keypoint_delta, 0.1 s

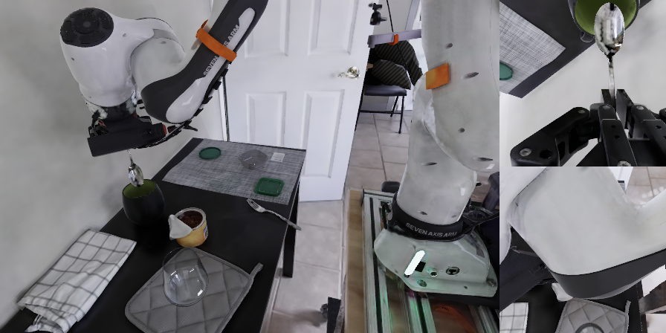R -314 314 613, -26 80 53, -90 -1 -43, 8. Camera 559, -2 54 84, 100 4 0

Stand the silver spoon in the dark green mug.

R491514495486490507502491513
